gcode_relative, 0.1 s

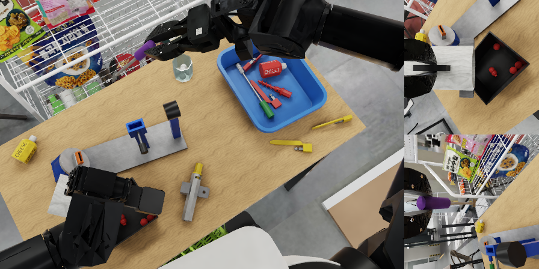R 596 -171 330, 49 73 -47, -83 56 0, 22. L 413 126 212, 27 25 -93, -69 73 0, 10. Camera 137 6 1077, 28 -19 -94, -57 -82 0

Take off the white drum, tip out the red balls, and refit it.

T1 G91 G1 X0.0 Y0.0 Z0.0 A0.0 B0.0 C0.0 S0.0
T2 G91 G1 X0.0 Y0.0 Z0.0 A0.0 B0.0 C0.0 S0.0
